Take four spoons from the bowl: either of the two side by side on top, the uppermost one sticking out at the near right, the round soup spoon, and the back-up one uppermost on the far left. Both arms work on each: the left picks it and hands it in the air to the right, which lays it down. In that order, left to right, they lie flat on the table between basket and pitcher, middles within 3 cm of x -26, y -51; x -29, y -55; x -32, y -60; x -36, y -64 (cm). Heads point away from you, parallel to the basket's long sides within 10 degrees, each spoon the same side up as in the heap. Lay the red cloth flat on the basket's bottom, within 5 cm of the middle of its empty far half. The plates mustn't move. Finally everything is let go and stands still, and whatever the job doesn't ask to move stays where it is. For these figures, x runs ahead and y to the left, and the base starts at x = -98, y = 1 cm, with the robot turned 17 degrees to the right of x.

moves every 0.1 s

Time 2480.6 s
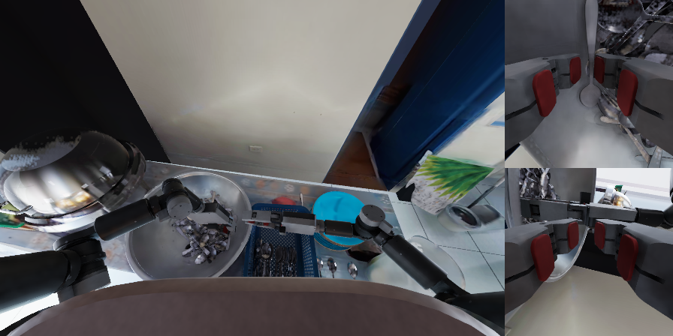C550 R492666321404519520479403491029e611622250 L472711323534594500407534515026e397608278 E500550

R500500500500500500505
L500500500500500500506
hold
R500500500500500500505
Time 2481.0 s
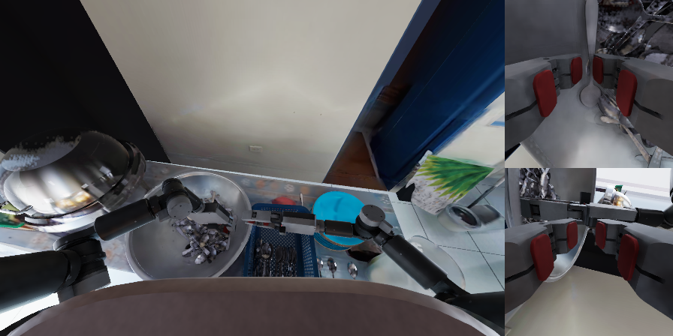C550 R492666321404519520479403491033e611622250 L472711323534594500407534515023e397608278 E500550

hold
L500501500500500500506
R500500500500500500506
hold
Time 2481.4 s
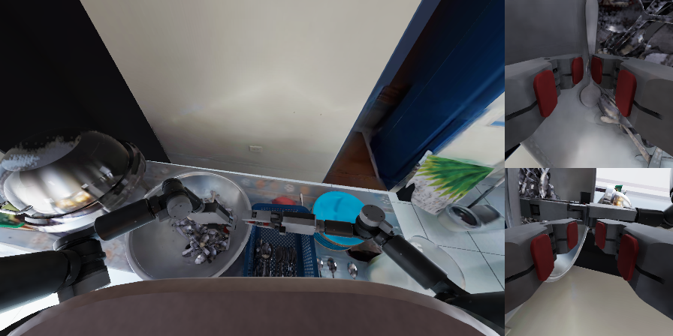C550 R492666321404519520479403491029e611622250 L472711323534594500407534515023e397608278 E500550

L500500500500500500505
hold
hold
hold
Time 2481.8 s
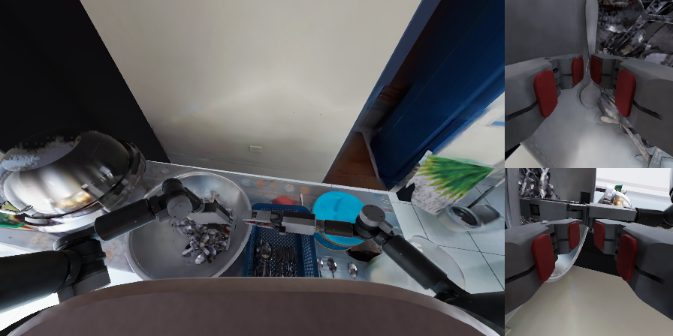C550 R492666321404519520479403491028e611622250 L472711323534594500407534515024e397608278 E500550

L500500500500500500507
R500501500500500500505
hold
hold
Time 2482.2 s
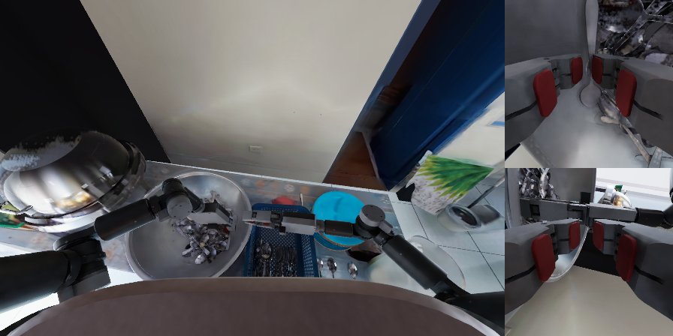C550 R492666321404519520479403491029e611622250 L472711323534594500407534515025e397608278 E500550

R500501500500500500506 L500500500500500500506
hold
hold
hold
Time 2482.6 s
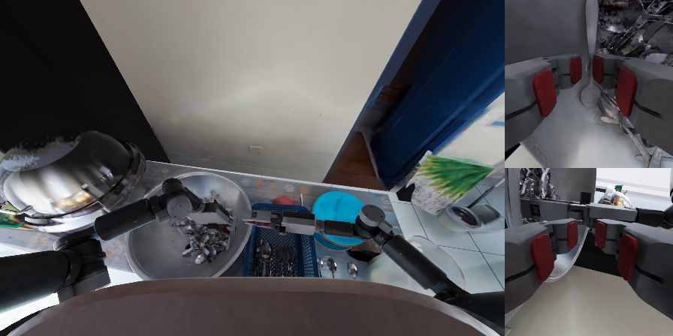C550 R492666321404519520479403491032e611622250 L472711323534594500407534515026e397608278 E500550

L500500500500500500506
hold
hold
L500501500500500500505
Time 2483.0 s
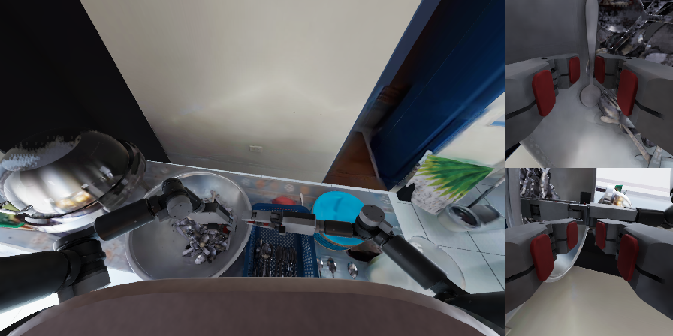C550 R492666321404519520479403491033e611622250 L472711323534594500407534515028e397608278 E500550

hold
hold
hold
L500500500500500500507
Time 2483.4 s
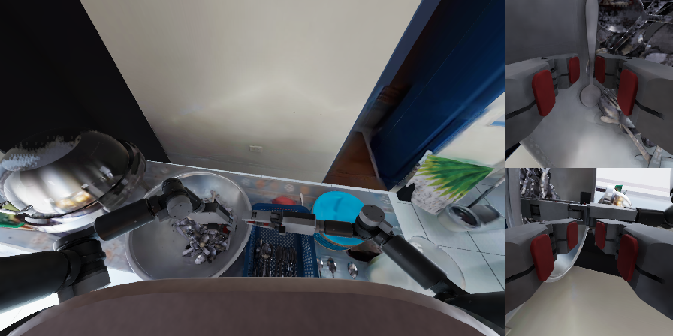C550 R492666321404519520479403491028e611622250 L472711323534594500407534515029e397608278 E500550

hold
R500500500500500500505
hold
L500500500500500500506
